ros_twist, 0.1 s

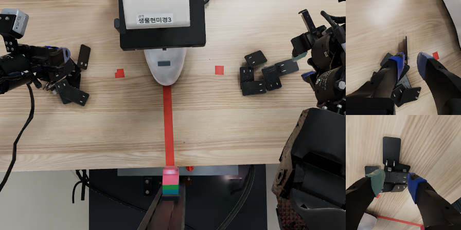R 280 -260 74, 0 7 -100, -92 -39 -3, 29. L 320 210 76, 45 -46 -76, -23 -89 41, 17. Camera 154 -29 714, 6 3 -100, -2 -100 -3

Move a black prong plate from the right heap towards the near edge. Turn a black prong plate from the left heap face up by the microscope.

right_twist: {linear: {x: 0.019, y: 0.014, z: 0.003}, angular: {x: 0.06, y: -0.01, z: -0.14}}
right_gripper: {position: 0.029}
left_twist: {linear: {x: 0.009, y: 0.003, z: -0.002}, angular: {x: 0.03, y: 0.02, z: 0.02}}
left_gripper: {position: 0.015}
